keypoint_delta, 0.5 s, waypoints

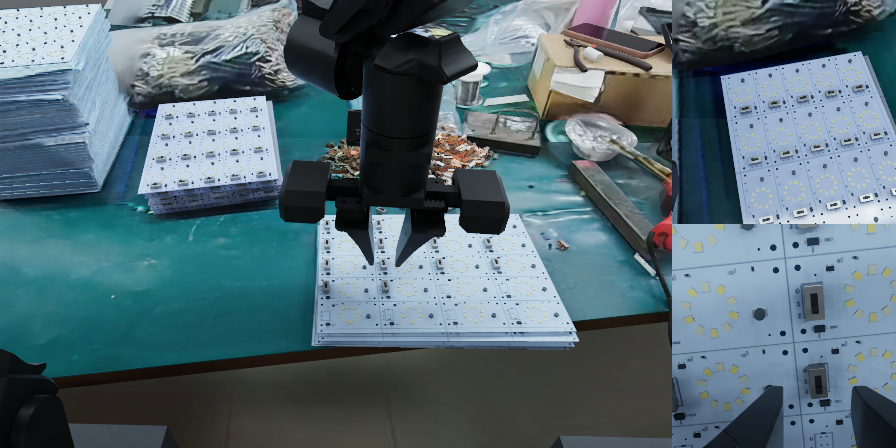R 48 305 303, 0 100 0, 100 0 -9, 21. L -205 94 454, 2 65 76, 100 0 -2, 86. Camera 364, 0 66 75, 100 0 0

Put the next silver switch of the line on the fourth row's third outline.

R499494510496500504504499497 L500500500
